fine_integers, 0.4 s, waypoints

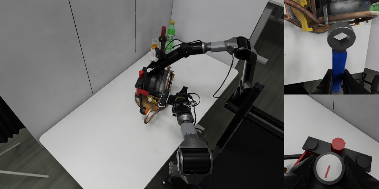R 437 4 223, 55 55 -63, 70 -72 -1, 42. L 204 49 218, 35 -62 -70, 18 -69 70, 15. Camera -79 637 1054, 41 -46 -79, -74 -67 0
43673,428,22349,-23834,-9607,-11265,4173,20353,4853,21801,23452,3966,3443,1507

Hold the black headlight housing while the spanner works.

43814,-489,22351,-25896,-6395,-12396,2511,15345,2023,18730,24274,6392,-646,0
